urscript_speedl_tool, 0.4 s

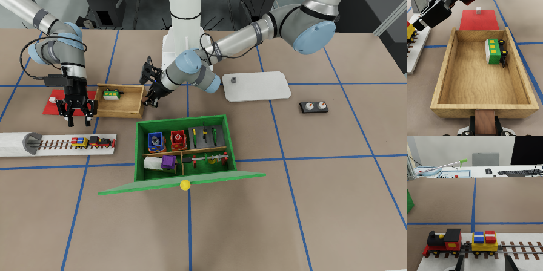R -452 639 328, 3 54 -84, -100 0 -4, 60. L -219 670 471, -64 76 1, 2 0 100, 27. Camera 707, 4 91 42, 100 -5 0

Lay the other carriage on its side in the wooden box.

speedl(in_tool([-0.001, 0.002, 0.008, 0.02, 0.06, 0.00]), a=5) # right
rq_move(80) # right
speedl(in_tool([0.000, 0.000, 0.000, 0.00, 0.00, 0.00]), a=5) # left
rq_move(255) # left
